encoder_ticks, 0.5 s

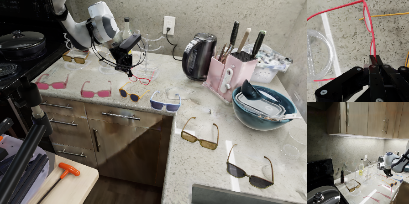R joints -19 39 -1 -109 -44 156 -61, 623 -245 96, 13 -36 -93, -98 11 -18, 4. Camera -165 -603 613, 75 22 -63, 32 -95 5
1835,2489,2038,809,1552,3825,1352,4

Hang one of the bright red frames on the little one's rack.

1857,2567,2059,950,1579,3751,1340,0
